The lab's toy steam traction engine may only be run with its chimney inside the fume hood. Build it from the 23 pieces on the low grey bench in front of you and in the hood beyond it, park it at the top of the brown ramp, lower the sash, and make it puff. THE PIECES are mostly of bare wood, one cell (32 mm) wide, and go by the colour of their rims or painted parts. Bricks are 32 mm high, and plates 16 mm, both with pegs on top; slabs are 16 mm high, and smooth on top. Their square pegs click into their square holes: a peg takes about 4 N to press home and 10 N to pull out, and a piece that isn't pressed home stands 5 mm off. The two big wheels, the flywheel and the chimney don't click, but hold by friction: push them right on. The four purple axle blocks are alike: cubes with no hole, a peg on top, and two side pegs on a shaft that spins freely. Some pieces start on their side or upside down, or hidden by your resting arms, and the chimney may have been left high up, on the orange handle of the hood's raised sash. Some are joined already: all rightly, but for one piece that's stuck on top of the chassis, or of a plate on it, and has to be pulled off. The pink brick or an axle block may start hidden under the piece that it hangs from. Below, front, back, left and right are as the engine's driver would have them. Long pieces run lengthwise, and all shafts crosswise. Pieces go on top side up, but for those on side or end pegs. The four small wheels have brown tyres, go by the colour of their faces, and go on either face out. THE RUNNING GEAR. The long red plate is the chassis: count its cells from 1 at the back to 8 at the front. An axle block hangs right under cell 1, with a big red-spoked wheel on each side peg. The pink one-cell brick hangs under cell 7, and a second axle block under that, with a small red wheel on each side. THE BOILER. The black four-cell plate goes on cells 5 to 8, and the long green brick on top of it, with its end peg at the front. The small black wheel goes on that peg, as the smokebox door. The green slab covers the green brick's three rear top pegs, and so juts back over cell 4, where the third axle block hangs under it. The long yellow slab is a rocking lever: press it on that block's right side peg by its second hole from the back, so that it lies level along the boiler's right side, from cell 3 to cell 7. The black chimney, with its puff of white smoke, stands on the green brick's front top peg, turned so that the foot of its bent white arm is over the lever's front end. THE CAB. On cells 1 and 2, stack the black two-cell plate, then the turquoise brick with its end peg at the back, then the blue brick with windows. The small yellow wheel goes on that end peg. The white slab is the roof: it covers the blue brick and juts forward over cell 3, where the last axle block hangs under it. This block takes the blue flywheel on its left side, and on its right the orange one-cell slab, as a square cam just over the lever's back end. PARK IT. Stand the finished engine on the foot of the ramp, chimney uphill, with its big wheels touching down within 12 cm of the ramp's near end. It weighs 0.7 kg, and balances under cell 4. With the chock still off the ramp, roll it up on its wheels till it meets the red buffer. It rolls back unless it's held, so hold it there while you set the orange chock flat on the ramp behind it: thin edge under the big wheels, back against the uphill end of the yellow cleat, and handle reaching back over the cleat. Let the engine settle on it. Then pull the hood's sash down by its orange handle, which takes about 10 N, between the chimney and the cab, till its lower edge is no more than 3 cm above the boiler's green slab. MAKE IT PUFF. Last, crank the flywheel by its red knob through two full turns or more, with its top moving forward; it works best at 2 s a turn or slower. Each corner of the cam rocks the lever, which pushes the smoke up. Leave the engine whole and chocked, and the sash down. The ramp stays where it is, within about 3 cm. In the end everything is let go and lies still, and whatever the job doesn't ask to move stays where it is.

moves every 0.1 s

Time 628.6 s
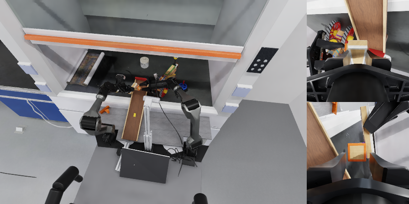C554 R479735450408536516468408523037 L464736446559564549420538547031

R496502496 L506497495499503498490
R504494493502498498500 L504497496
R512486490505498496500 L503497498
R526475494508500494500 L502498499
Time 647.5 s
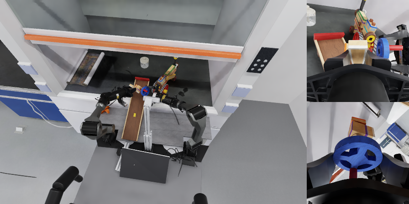C554 R486734440411502545467564431071 L469732445575527561566466434031

R494501505498501503490
R493500504
R493500504
R493500504
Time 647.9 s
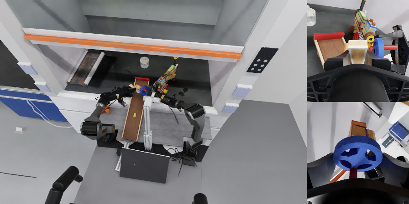C554 R484735441411502546465562430071 L469732445575527561566466434031

R493500504
R494500504
R494500503
R496499501
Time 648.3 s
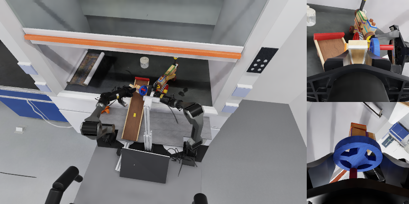C554 R482735443411501546465562430071 L469732445575527561566466434031

R498499500
R499498499
R499498499
R499498499
R499498499
R499498499
hold
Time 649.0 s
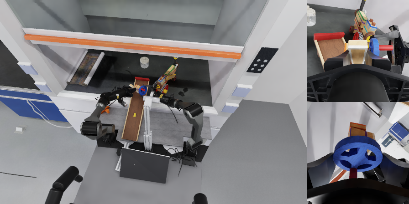C554 R482735443411501546465562430071 L469732445575527561566466434031

hold
hold
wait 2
R500499501
R499499502
